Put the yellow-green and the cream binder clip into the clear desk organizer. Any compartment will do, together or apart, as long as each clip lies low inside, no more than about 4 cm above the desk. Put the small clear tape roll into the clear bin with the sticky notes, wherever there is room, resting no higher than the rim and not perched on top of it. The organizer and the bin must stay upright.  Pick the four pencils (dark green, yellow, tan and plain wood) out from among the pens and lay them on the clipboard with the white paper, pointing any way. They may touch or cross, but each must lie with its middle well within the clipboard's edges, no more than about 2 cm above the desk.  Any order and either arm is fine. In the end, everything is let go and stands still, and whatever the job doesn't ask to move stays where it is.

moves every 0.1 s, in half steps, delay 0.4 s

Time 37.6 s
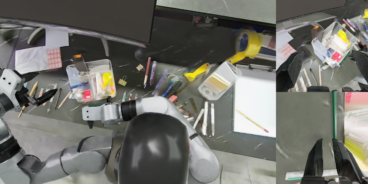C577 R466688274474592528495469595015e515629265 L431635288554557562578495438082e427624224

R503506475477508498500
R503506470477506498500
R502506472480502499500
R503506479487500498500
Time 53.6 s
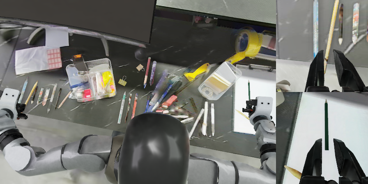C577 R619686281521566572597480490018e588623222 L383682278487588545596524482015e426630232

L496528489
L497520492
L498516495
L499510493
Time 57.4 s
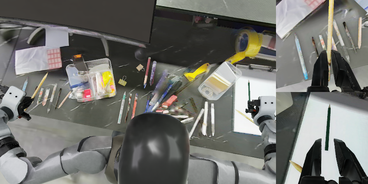C577 R618683281512567573598483500019e588621222 L402669283518579558585517450006e427626225

R467456526495464506500 L634438549535552470495
R456450532495464506500 L639440543532552471495
R449448536495464506500 L641442539529552472495
R442450536492464507500 L644444532524552474495
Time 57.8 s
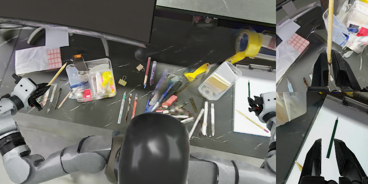C577 R615677284495567574597485520019e588622224 L422659293548561564570518430006e427629226

R439450539495466506500 L643446527521550475495
R431458538494466508500 L645454517517548479495
R423464536494466508500 L645460513513546482495
R410472534496464509500 L639472503507544490495
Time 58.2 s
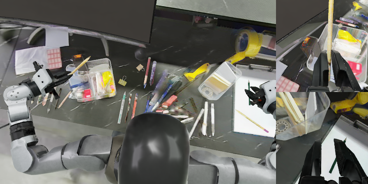C577 R606668291475567570590490542019e588621228 L446650301574541553549520415006e426632233

R404480529497462510500 L630482498501540498495
R395490520499460511500 L616502490494532513495
R391494514499458511500 L604518486490528524495
R387498503498460508500e497520516 L578540480486520542495
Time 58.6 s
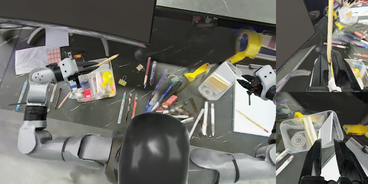C577 R594660299458567561579494561019e588620233 L471644305591527532526524407006e427633244

R385498500499462506500e497520512 L557554479485516555495
R384490491503466504500 L531566477484510561495
R384482486504468500500 L519564480487508563495
R382480474504470497500 L508566479487506563495
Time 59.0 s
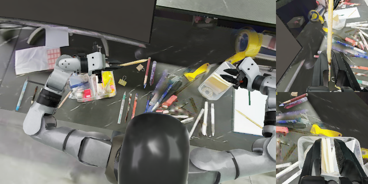C577 R578659302443565550566499575019e587621237 L489643304593533515507523403006e430632255

R383476470502474496500 L502562483490506562495
R386478465500476496500 L496558485493506556495
R390482465499476493500 L497550488495508551495
R401496465496474494500 L512534490498508537495
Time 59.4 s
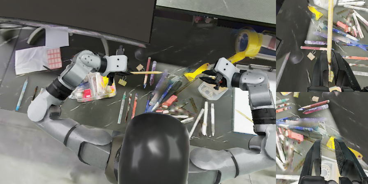C577 R557660300433566534547502588019e587624239 L497655300574567501491511401006e434629265

R412508466496472494500 L528520493501508525495
R436522476495476496500 L535506497504506511495
R453530486497476496500e484532532 L538498500505502503495
R470530497501486498500e487532523 L526490506507502499495
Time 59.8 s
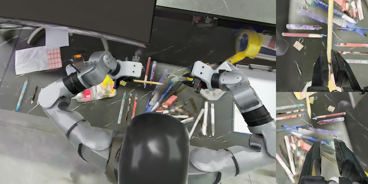C577 R539657295432569525534499594019e586622241 L498666297548587492484500401006e441628273

R481524502503494499500 L518484509510502498495
R492508507 L510482512511502496495
R491500505 L511480510509502495495
R493496501 L511480510509504495495
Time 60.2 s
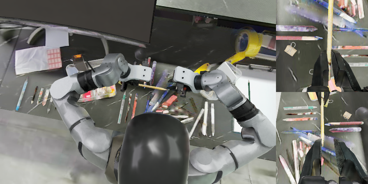C577 R527662291430571513520502598019e583626247 L502670294540591488482495402006e447630278

R494494499 L511480510509504495495
R494494499 L509484509507502495495
R494494499 L506490505
R494496499 L504494502
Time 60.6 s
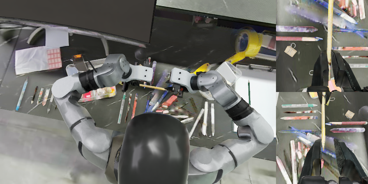C577 R527664291431571513520502598019e583628248 L503670294539591489483496402006e448630279

R496496500
R496496500
R497496501
hold
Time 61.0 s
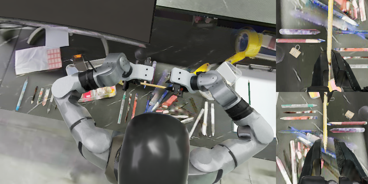C577 R526664291431571513520502598019e582628248 L504668295541591491482499402006e448629279

hold
hold
hold
R492508498
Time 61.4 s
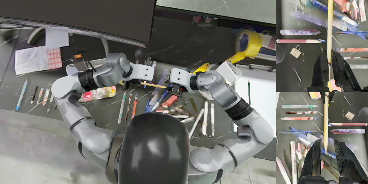C577 R526664291431571513519501598019e582628249 L504668295541591492481499402006e448629279

R486516497500504500500
R479526498
R478532500
R479530501
R488528501
R496522500
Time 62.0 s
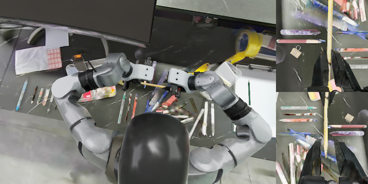C577 R524665292430570514519499598019e582629249 L504668295541591492481499402006e448629279

R498518499
R500514500
R501510498
R504508497
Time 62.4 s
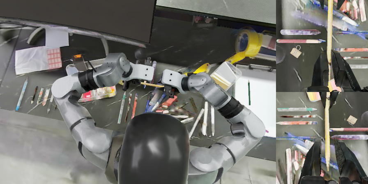C577 R520668292430570514520499598019e580632251 L504668295541591492481500402006e448629279

R504508497
R504508497
R504508497
R504506497
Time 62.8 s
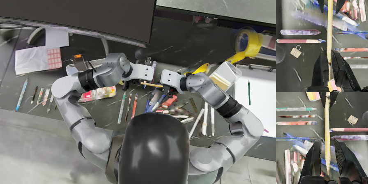C577 R519669292430570515520500598019e579633252 L504668295541591492481500402006e448629279

hold
hold
hold
hold
R500500500500500500481
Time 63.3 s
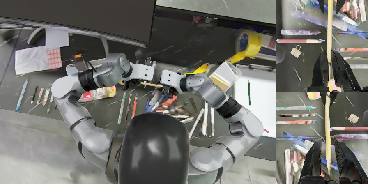C577 R519670292431571514520500598019e579633252 L504668295541591492481500402006e448629279

R500500500500500500481
R498500499500500500493
R498500499500500500494
R498500499500500500494
R498500499500500500494
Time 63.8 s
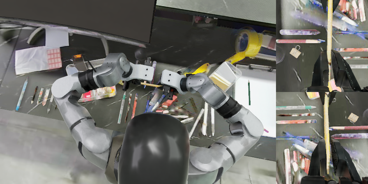C577 R520670292431571514521500598007e580633252 L504668295541591491481499402006e448629279

hold
hold
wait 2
R500500500 L500498500500500500519
L500498500500500500519
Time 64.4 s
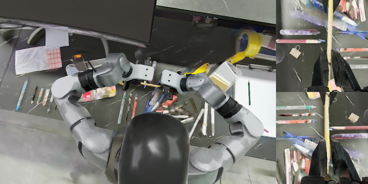C577 R520670292431571514521500598007e580633252 L504668295541591491481499402006e448629279

R517504497 L493478501500500500513
R534508494 L488458503
R564500502501514503494 L476452504498486495500
R584488514504530506494 L468456502495470491500
R601466529506542512494 L445468502494454484500
R606450538507548517494 L431474504496446480500
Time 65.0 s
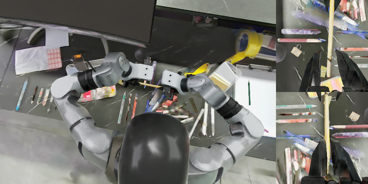C577 R521671291431571514521501598007e580633250 L503666296541591493482500402024e447628279

R615444542511550519494 L424480505498448481500
R618442542513550520494 L431474509502456481500
R623444540515548519494e507488459 L437476512504462482500
R627446537515548519494e505494467 L443478512506468483500
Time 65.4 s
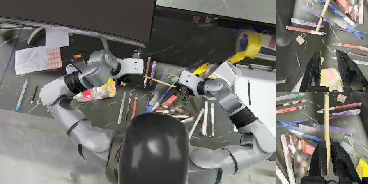C577 R538670293434570527539502592007e585630240 L495660297547589499503498400024e441626274

R634452527519546516494 L445478513508470484500e472490440
R638454518522544515494 L441478516509468486500e477496442
R639470498523542511494 L432474516511466487500
R640480486522542509494 L422474518513462486500
